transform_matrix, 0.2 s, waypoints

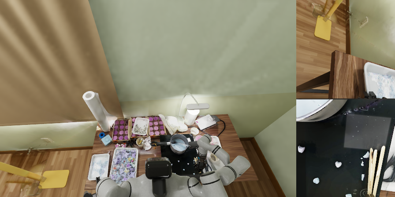R 146 -323 91, -34 -3 -94, 11 -99 -1, 1. L 132 454 35, 52 44 -73, 81 1 58, 5. Camera -88 34 1276, 63 0 -78, -4 -100 -3
right matrix: 0.935 0.110 -0.336 0.146 0.107 -0.994 -0.029 -0.323 -0.337 -0.008 -0.941 0.091; gripper: 0.001
left matrix: -0.263 0.815 0.517 0.132 0.898 0.012 0.439 0.454 0.352 0.580 -0.735 0.035; gripper: 0.005

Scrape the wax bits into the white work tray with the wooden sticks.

right matrix: 0.936 0.113 -0.334 0.147 0.108 -0.994 -0.032 -0.324 -0.335 -0.006 -0.942 0.106; gripper: 0.000
left matrix: -0.267 0.812 0.519 0.131 0.896 0.010 0.445 0.456 0.356 0.584 -0.730 0.060; gripper: 0.000
